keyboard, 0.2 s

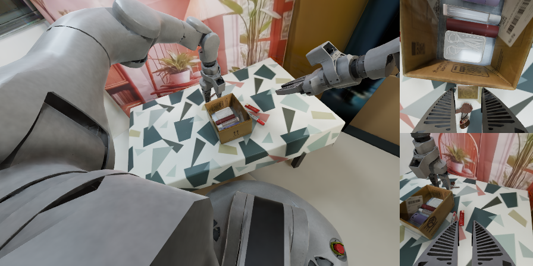R 234 469 530, -49 64 58, 76 0 64, 30. L -55 587 663, -7 99 15, -89 0 -45, 59. Base. Head 25 54. Camera 643, -17 78 60, 98 21 0

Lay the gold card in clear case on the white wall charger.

R> x1 L> r5 w1 x1
